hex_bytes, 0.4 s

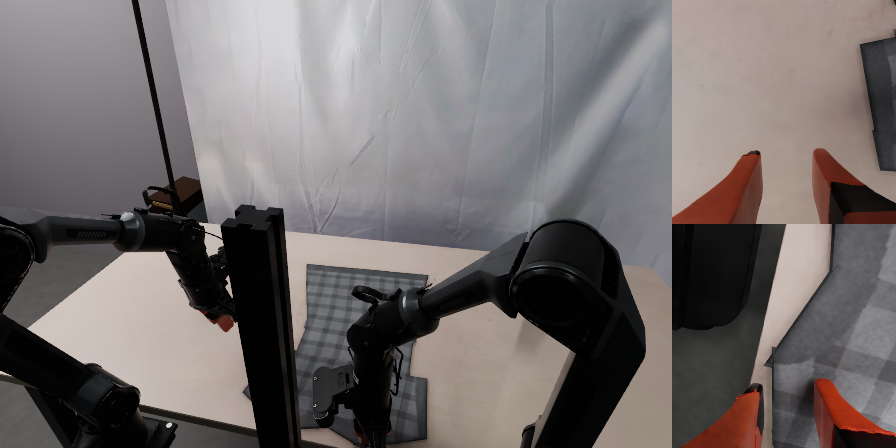R 53 593 361, 1 100 -1, -5 1 100, 30. L -227 519 538, 12 98 16, 80 0 -60, 30. Camera 620, 0 49 87, 100 0 0

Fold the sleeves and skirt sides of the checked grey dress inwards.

8E68855B781A844A3DA35D2B75C8EF8FD8F04FC9DB
